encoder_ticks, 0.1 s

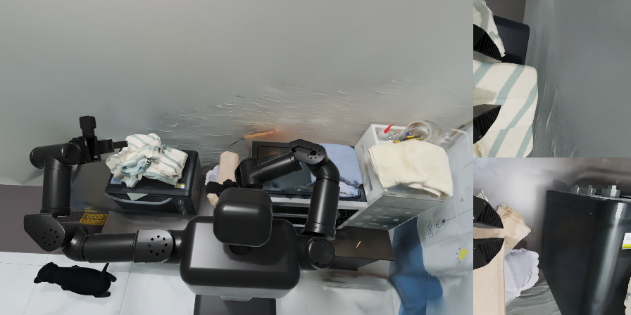R joints 76 -166 -62 -118 -93 39 -26, 346 103 253, 30 43 -85, 95 -3 32, 11. L joints -106 94 -81 -88 102 72 -1, 459 548 463, 63 -17 -75, 3 -97 25, 52. Camera -170 19 1421, 52 1 -85, 4 -100 2
2914,156,1339,707,992,2488,1749,11,847,3118,1126,1051,3207,2863,2041,52

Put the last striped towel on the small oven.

2951,151,1359,726,998,2488,1724,0,850,3118,1124,1051,3209,2864,2047,55
